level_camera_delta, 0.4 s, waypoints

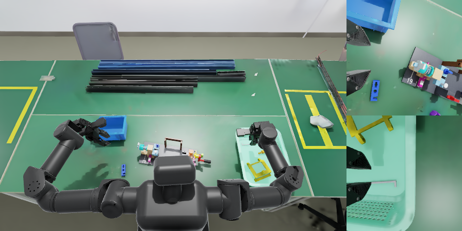R 514 1265 606, 11 99 9, -2 -9 100, 24. L -405 1149 556, 41 91 9, 24 -1 -97, 44. Camera 1384, 0 84 54, 100 1 0

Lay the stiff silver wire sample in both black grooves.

R541571526492491482499 L500500500500500500501
